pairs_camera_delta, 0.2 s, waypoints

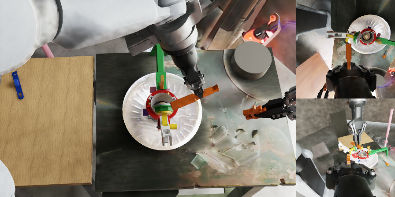R 236 29 759, -85 24 48, 13 -78 61, 12. L 115 -11 813, 32 54 78, -23 -75 62, 12. Camera 959, 0 -44 -90

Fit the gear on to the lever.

R: rotation rx=+0.2 ry=+0.1 rz=+0.1 grip=-12 | L: position x=+34 y=-4 z=+0 rotation rx=+0.8 ry=+7.4 rz=+2.9 grip=-12
